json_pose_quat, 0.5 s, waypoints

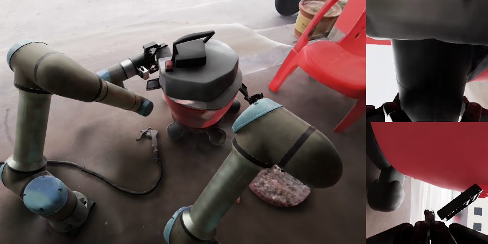R 712 -228 163, 65 69 -31, 22 23 95, 0. L 717 185 300, 84 -55 1, -1 -4 -100, 74. Camera -73 -208 975, 55 21 -81, 36 -93 0
{"right": {"position": [0.712, -0.228, 0.163], "rotation": [0.216, 0.300, 0.753, 0.545], "gripper": 0.000}, "left": {"position": [0.717, 0.185, 0.300], "rotation": [0.325, -0.346, 0.613, -0.631], "gripper": 0.074}}

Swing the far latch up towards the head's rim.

{"right": {"position": [0.707, -0.215, 0.141], "rotation": [0.215, 0.301, 0.753, 0.545]}, "left": {"rotation": [0.325, -0.347, 0.613, -0.631], "gripper": 0.033}}
